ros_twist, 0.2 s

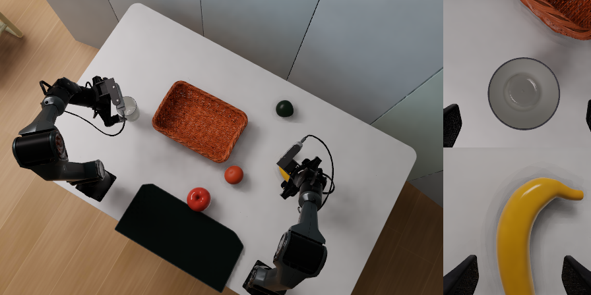R 327 -240 73, 15 14 -98, 96 -24 11, 70. L 234 366 127, 33 -29 -90, -66 -75 1, 99. Camera 34 -137 1391, 19 11 -98, 50 -86 0

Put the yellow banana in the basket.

right_twist: {linear: {x: 0.000, y: 0.000, z: -0.046}, angular: {x: 0.00, y: 0.01, z: -0.01}}
right_gripper: {position: 0.071}
left_twist: {linear: {x: -0.001, y: -0.002, z: 0.001}, angular: {x: -0.01, y: 0.00, z: 0.00}}
left_gripper: {position: 0.100}
